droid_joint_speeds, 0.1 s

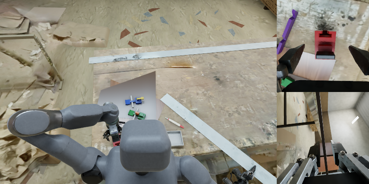R joints 40 -47 -131 85 2 -4 64, 62 -794 4, 63 -78 0, 0 0 100, 26. L joints 81 55 -61 -137 -37 -18 56, 206 155 135, -15 -4 -99, -30 95 1, 88. Camera -113 31 1141, 57 -2 -82, 0 -100 2

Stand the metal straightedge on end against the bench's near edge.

[0.05, 0.02, -0.05, 0.22, -0.03, -0.23, 0.02, 0.70, 0.00, 0.00, 0.00, 0.00, 0.00, 0.00, 0.00, 0.00]
